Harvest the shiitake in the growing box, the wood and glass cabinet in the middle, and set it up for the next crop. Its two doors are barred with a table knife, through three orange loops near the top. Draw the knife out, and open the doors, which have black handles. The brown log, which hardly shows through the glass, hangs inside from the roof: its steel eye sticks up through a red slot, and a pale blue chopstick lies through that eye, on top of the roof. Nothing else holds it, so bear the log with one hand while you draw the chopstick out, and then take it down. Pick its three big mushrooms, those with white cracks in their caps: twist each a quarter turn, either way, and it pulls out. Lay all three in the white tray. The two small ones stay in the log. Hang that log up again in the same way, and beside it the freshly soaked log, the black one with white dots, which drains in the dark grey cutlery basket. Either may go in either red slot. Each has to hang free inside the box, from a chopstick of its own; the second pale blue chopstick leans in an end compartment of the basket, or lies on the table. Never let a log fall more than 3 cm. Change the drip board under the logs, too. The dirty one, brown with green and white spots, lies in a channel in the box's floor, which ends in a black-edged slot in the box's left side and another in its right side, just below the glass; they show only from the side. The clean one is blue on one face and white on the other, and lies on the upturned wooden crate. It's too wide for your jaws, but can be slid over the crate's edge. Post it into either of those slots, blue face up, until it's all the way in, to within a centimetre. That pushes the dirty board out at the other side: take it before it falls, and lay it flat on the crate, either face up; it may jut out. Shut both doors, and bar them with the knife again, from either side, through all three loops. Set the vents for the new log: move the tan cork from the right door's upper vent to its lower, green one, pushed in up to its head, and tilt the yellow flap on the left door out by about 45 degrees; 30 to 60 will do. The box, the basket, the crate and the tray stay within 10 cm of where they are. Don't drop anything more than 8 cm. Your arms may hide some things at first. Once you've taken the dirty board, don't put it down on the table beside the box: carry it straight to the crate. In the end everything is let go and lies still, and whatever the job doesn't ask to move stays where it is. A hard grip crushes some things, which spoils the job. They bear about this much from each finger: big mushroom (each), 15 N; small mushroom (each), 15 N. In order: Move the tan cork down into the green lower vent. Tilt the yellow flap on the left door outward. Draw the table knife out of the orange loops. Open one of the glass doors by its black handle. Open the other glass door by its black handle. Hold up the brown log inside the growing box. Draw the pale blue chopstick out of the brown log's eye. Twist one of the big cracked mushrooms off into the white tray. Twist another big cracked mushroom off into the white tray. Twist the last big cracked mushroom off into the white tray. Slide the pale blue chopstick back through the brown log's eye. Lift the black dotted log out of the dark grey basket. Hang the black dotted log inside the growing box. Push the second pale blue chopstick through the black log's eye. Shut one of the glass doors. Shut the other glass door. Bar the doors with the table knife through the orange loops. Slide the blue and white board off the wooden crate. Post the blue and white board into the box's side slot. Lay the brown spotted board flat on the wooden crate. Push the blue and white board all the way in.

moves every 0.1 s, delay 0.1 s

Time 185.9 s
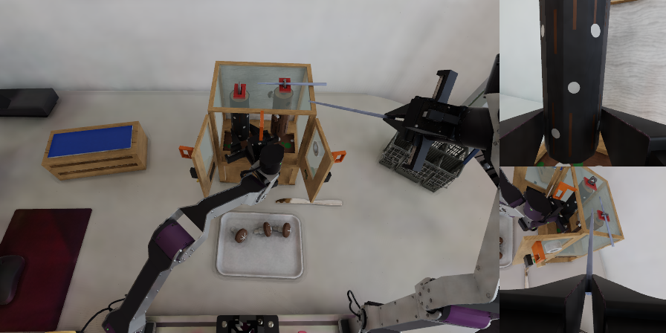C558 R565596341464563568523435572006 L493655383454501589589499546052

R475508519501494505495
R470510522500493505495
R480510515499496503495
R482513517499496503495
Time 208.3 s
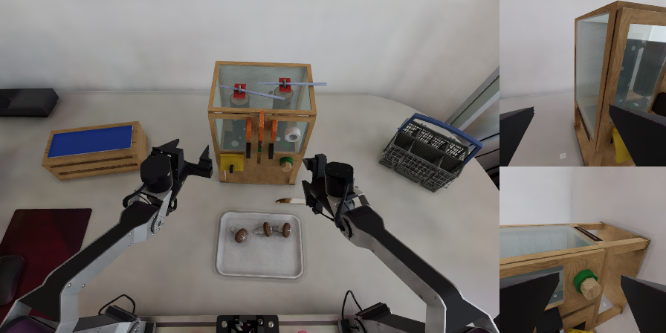C558 R541663348475556579508582444069 L461645359521526594598502478087

R514516499488502499500 L473514508493496504500
R516519498486503499500 L471515510493497504500
R515517498487503498500 L474516508493497504500
R514517498487502498500 L474518509492497503500
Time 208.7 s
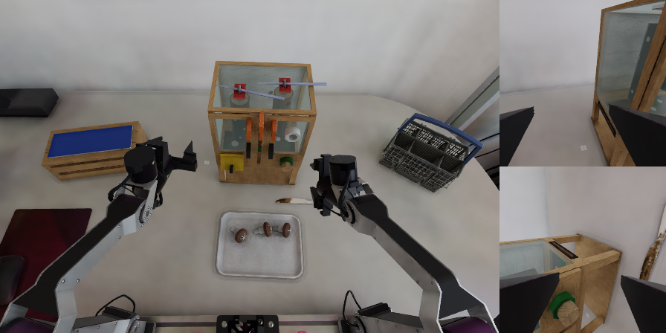C558 R547670347481571568507570429069 L449646363513531594599505485087

R516519498486503498500 L472519511492497503500
R514517499488502498500 L474517510493497503500
R514517499487502498500 L474519509493498503500
R517519498485503498500 L472520511493498503500
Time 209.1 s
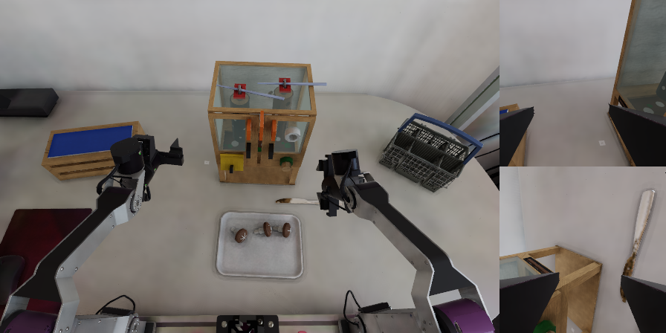C558 R554677347487582555506556418069 L439649367507536593599506490087

R514517498488502499500 L475519510493497503500
R514518498487502499500 L475520510493498502500
R516520497485503498500 L473521512493499502500
R514517499488502499500 L475520510493498502500
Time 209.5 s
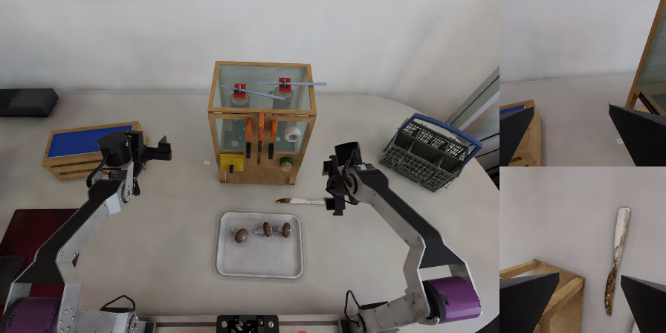C558 R560684346492592539504540408069 L428652371502540591599509494087

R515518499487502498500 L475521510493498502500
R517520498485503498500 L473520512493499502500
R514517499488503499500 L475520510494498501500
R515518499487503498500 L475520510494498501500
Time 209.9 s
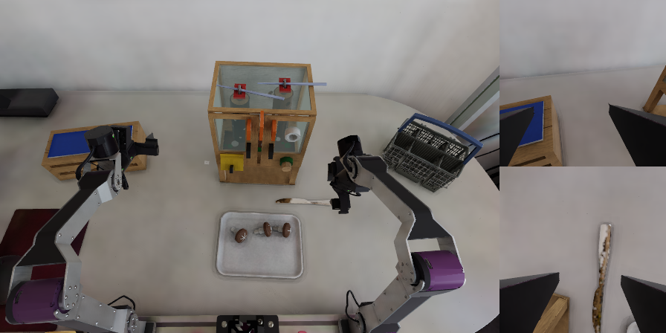C558 R566691345495597522501522402069 L416656376496544590599511499087

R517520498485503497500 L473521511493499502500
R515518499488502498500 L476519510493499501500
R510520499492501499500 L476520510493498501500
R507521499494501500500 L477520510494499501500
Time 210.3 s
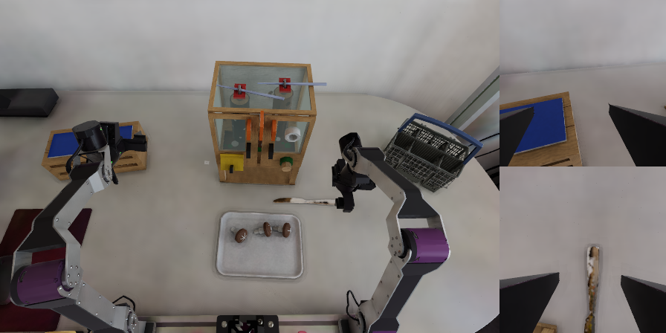C558 R572698344499600506498506400069 L406659380492548587599513502087

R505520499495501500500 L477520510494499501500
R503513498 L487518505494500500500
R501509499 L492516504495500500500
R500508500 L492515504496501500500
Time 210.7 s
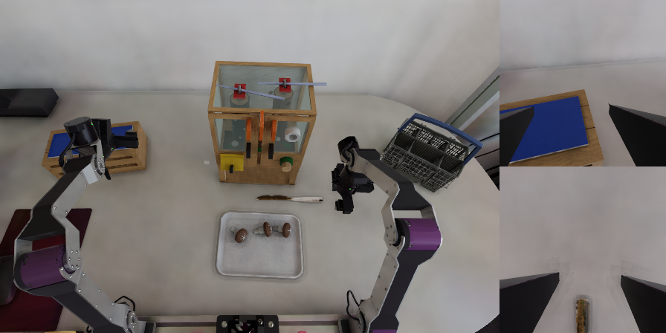C558 R574704344500600500496500400069 L398662384488550586599515505087

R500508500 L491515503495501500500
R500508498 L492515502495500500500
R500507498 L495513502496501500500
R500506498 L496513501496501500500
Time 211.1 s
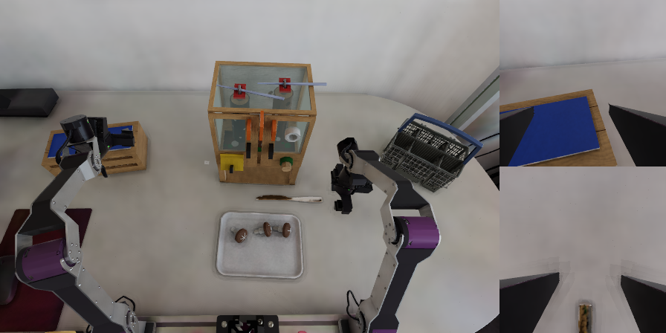C558 R574706345500600501496501400069 L393663386486551585599516506087

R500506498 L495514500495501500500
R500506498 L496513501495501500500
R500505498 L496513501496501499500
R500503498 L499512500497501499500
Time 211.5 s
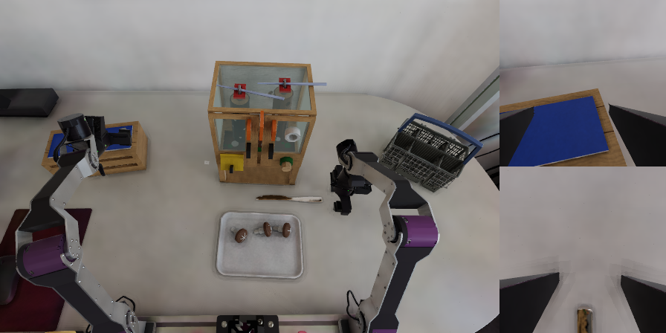C558 R574708345500600501496501400069 L390664387485552584598516507087

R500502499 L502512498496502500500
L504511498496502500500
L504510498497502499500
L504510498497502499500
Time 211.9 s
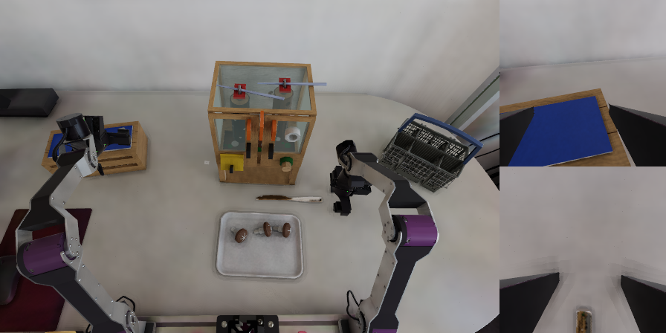C558 R574709345500600500496500400069 L390664387485553584598516507087

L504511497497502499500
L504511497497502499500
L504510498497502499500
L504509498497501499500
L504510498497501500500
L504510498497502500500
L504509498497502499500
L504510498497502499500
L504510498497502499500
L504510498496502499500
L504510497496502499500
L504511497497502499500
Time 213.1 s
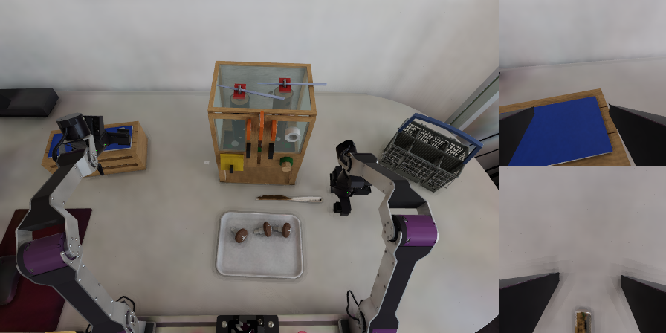C558 R574709344500600500496500400069 L390664387485553584598517507087

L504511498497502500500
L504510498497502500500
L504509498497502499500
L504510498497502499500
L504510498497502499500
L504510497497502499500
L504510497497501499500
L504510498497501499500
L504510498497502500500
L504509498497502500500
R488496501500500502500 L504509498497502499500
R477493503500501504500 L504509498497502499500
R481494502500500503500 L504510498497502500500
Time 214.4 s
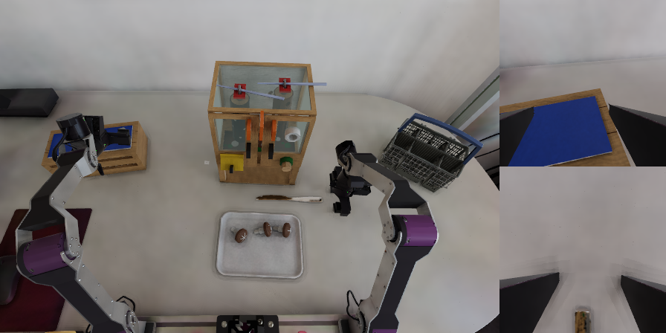C558 R572709344499600500496500400069 L390664387485553584598516507087

R482496504501500503500 L504510497497501500500
R482498503501501503500 L504510498497502499500
R482499503500501503500 L504509498497502499500
R487499503 L504509498497502499500
